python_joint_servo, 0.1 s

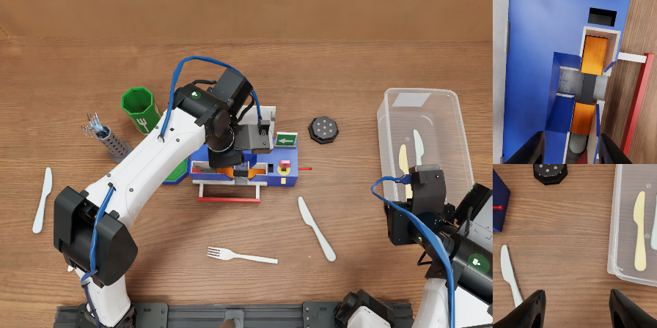R joints -34 51 56 -66 -22 -34, 209 -316 212, 57 5 -82, 9 -100 0, 43. L joints -33 114 104 -70 7 51, 344 2 141, 5 -19 -98, -100 -9 -4, 36. Camera 53 -32 861, 35 1 -94, -1 -100 -1
right.servo_j([-0.590, 0.886, 0.973, -1.155, -0.382, -0.585])
right.gripper.move(0.043)
left.servo_j([-0.572, 1.994, 1.819, -1.217, 0.123, 0.893])
left.gripper.move(0.036)

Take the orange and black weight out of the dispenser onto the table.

right.gripper.move(0.044)
left.servo_j([-0.586, 2.026, 1.812, -1.225, 0.154, 0.992])
